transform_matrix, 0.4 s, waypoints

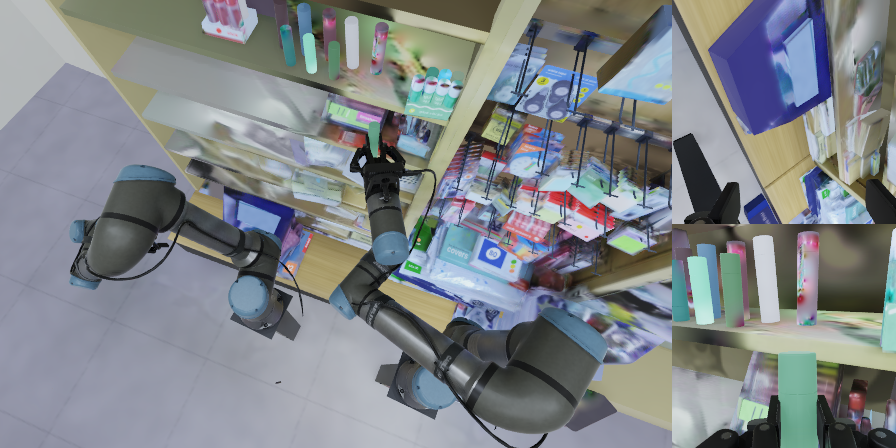R 454 108 1117, 88 47 -7, 47 -88 1, 27. L 100 740 586, 48 -42 -77, 81 -12 57, 88. Camera -68 -25 1875, 34 15 -93, 41 -91 0
right matrix: 0.056 0.473 0.879 0.454 0.043 -0.881 0.472 0.108 0.998 0.011 -0.069 1.117; gripper: 0.027
left matrix: 0.333 0.812 0.479 0.100 0.900 -0.122 -0.419 0.740 -0.282 0.571 -0.771 0.586; gripper: 0.088

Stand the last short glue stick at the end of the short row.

right matrix: -0.158 0.293 0.943 0.533 -0.063 -0.956 0.287 0.184 0.985 -0.014 0.169 1.249; gripper: 0.000
left matrix: 0.334 0.812 0.479 0.100 0.900 -0.123 -0.419 0.740 -0.281 0.571 -0.771 0.586
